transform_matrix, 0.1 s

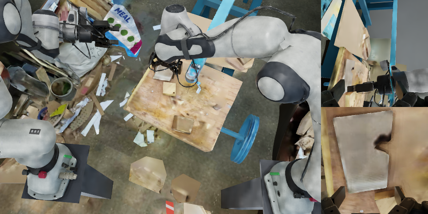R 429 54 31, -21 6 -98, -28 -96 0, 87. L 531 262 158, 14 -97 -18, 3 -18 98, 88. Camera -157 29 1057, 38 3 -92, 8 -100 1
right matrix: 0.937 -0.282 -0.207 0.429 -0.276 -0.959 0.060 0.054 -0.215 0.001 -0.977 0.031; gripper: 0.087
left matrix: 0.990 0.031 0.138 0.531 0.141 -0.176 -0.974 0.262 -0.006 0.984 -0.178 0.158; gripper: 0.088

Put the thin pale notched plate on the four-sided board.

right matrix: 0.949 -0.266 -0.168 0.437 -0.263 -0.964 0.042 0.058 -0.173 0.004 -0.985 0.025
left matrix: 0.990 0.030 0.139 0.531 0.142 -0.175 -0.974 0.262 -0.005 0.984 -0.178 0.158
